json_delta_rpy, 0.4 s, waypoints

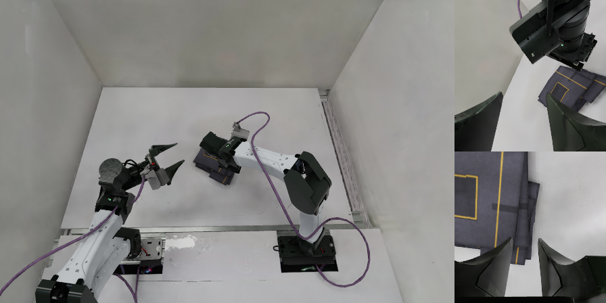R 301 -50 84, 52 -22 -83, -37 -93 2, 32. L 247 137 268, 44 -90 3, -65 -34 -68, 54. Camera -133 8 955, 49 -4 -87, -3 -100 3

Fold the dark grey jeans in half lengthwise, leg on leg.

{"right": {"position": {"x": 0.0, "y": 0.0, "z": -14.0}, "rotation": {"roll": 0.1, "pitch": -0.1, "yaw": -0.2}, "grip": 0.23}, "left": {"position": {"x": 0.1, "y": 0.0, "z": -0.9}, "rotation": {"roll": 0.1, "pitch": 0.3, "yaw": -0.1}}}
